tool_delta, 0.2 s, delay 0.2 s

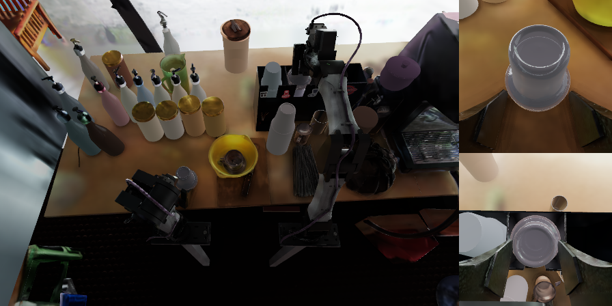R 259 692 730, -4 53 85, 100 0 4, 63. L -206 966 379, 46 27 85, 88 -1 -48, 87. Camera 986, -1 88 48, 100 2 0

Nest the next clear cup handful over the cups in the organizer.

R468500522500490501493 L500500500500500500501
